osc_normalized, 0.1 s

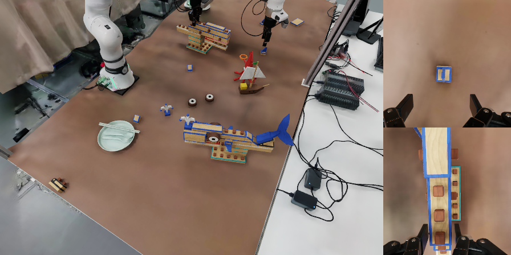R 213 19 173, 0 0 -100, -5 -100 0, 42. L 646 156 87, 0 -2 -100, 36 -93 2, 84. Camera 838 -1160 901, -28 50 -82, 88 48 -1

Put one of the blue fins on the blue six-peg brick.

[0.000, 0.000, 0.000, 0.000, 0.000, 0.000, 0.04, -0.003, -0.001, 0.001, -0.004, 0.003, 0.004, -0.90]
